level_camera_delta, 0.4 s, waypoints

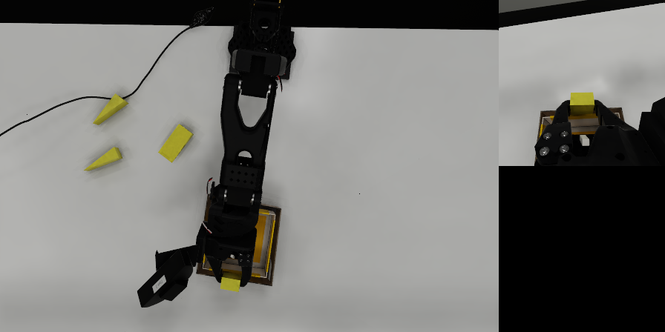R -22 646 -151, -11 59 -80, -98 6 18, 26. Camera 738, 1 100 2, 100 -1 0

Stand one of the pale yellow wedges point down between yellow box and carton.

R500497500500500500515
